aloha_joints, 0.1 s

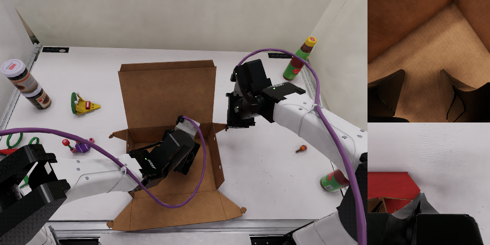R joints 20 96 71 -37 -1 20, 350 -166 94, 43 16 -89, 3 -99 -16, 0. L joints -55 103 51 7 -18 -17, 280 -15 21, 64 -37 -68, -50 -86 0, 57. Camera -1 5 702, 51 -4 -86, -2 -100 4
[-0.958, 1.801, 0.893, 0.129, -0.306, -0.298, 0.64, 0.343, 1.671, 1.232, -0.653, -0.011, 0.352, 0.00]

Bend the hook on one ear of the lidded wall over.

[-0.959, 1.819, 0.878, 0.086, -0.291, -0.302, 0.64, 0.348, 1.666, 1.203, -0.632, -0.023, 0.359, 0.00]
